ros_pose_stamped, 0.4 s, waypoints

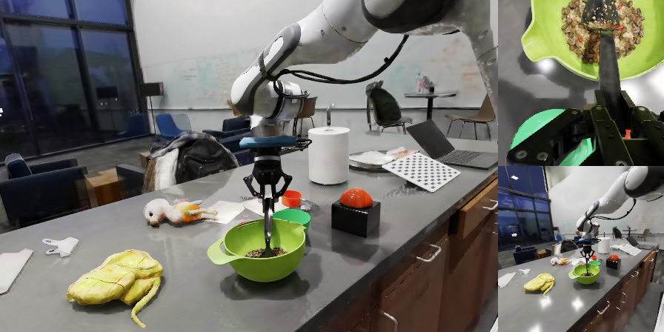R 553 -32 108, -30 33 -90, 73 69 1, 20. Camera 16 478 428, 74 -62 -26, -66 -75 -7
pose: {position: {x: 0.5526, y: -0.0320, z: 0.1075}, orientation: {x: -0.385, y: -0.894, z: -0.095, w: 0.207}}
gripper: {position: 0.0200}

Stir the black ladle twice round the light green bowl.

pose: {position: {x: 0.5156, y: -0.0335, z: 0.1438}, orientation: {x: -0.525, y: -0.840, z: -0.074, w: 0.113}}
gripper: {position: 0.0004}
